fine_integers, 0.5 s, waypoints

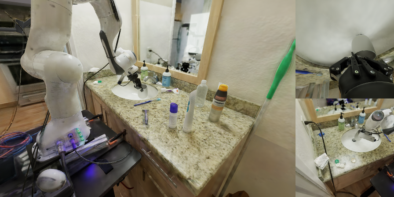R 548 88 -2, 41 -29 -87, 77 62 16, 5. Camera -101 -568 383, 66 60 -45, 68 -74 1
54819,8837,-232,11861,23403,-991,544

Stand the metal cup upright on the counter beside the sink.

54168,8827,362,11842,23553,-1195,33
